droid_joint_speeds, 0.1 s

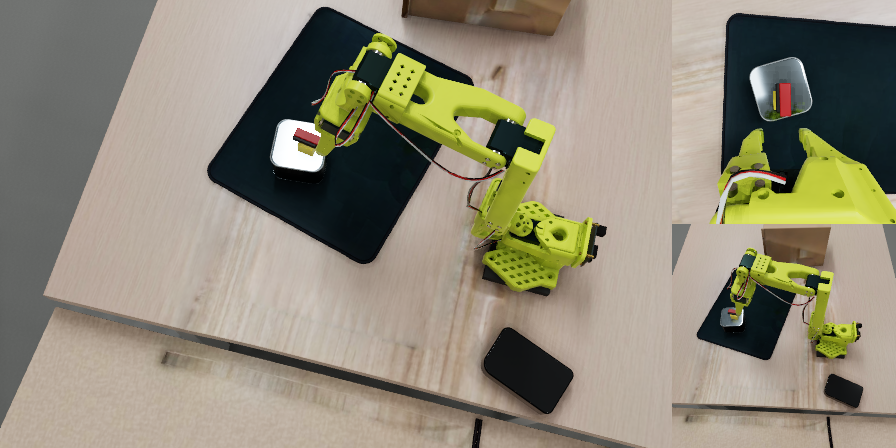R joints 10 1 -9 83 93, 231 -34 108, 23 -4 -97, -17 -99 0, 30. Camera 130 296 825, 9 -30 -95, -96 -27 0

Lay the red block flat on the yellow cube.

[0.01, -1.02, 0.84, -0.01, -0.01, 0.73]
